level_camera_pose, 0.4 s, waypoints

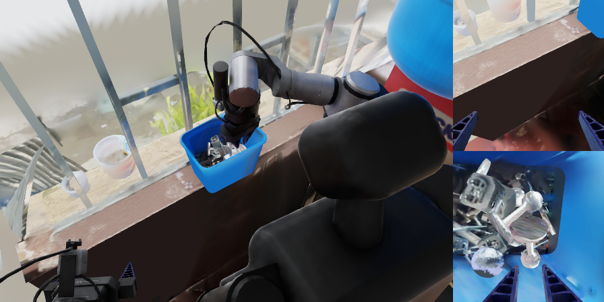R 42 732 618, -4 98 18, 79 -8 61, 26. L -264 692 234, -3 59 81, 100 -2 5, 103. Camera 884, 0 78 63, 100 0 0
R511683404496598518579492561026 L434673308497559581600498505103

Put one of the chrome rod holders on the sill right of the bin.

R511684405496598517579492561025
